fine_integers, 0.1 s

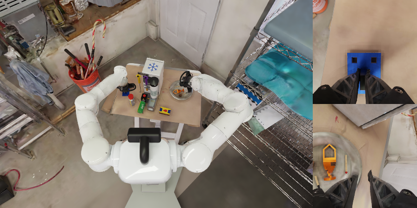R 588 -219 118, 56 32 -76, 77 15 62, 15. L 550 199 18, 11 1 -99, 4 -100 0, 10. Camera -152 -43 1199, 45 0 -89, 2 -100 0
58800,-21880,11753,16528,21666,9175,1491,55012,19882,1777,-31293,-658,-1708,979

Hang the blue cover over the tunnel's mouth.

58795,-21904,11762,16537,21667,9168,1512,54840,19932,2698,-31297,-681,-1685,0
